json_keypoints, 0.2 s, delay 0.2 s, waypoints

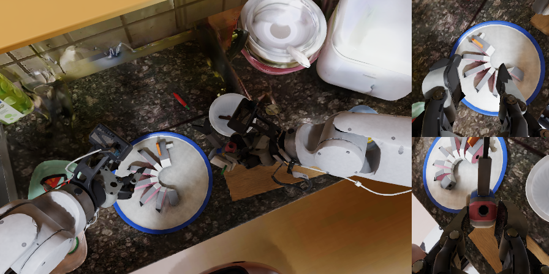R 407 -132 135, 40 65 -64, 63 -70 -32, 32. L 440 83 182, 44 -59 -68, -83 -56 -6, 40. Camera 238 -5 812, 31 -12 -94, -35 -94 0
{"right": {"points": [359.7, -210.2, 212.5, 390.5, -113.2, 143.7, 423.8, -150.0, 126.7]}, "left": {"points": [387.1, 153.6, 263.7, 415.5, 66.8, 180.3, 465.0, 100.0, 184.0]}}

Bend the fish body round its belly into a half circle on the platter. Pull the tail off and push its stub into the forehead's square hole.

{"right": {"points": [342.2, -250.6, 204.3, 381.5, -167.7, 126.4, 395.6, -181.1, 121.8]}, "left": {"points": [387.6, 172.0, 270.7, 410.6, 97.2, 174.9, 465.0, 117.8, 190.8]}}
